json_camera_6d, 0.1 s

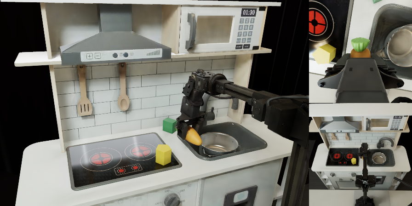R 95 79 702, -10 88 46, 84 -18 52, 36. Camera 462, 2 -93 -37
{"arm": {"position": [0.095, 0.079, 0.702], "rotation": [-0.538, -0.437, 0.721, 0.837, -0.176, 0.518], "gripper": 0.036}}

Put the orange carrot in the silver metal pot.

{"arm": {"position": [0.123, 0.077, 0.723], "rotation": [-0.431, -0.460, 0.776, 0.899, -0.145, 0.413], "gripper": 0.000}}
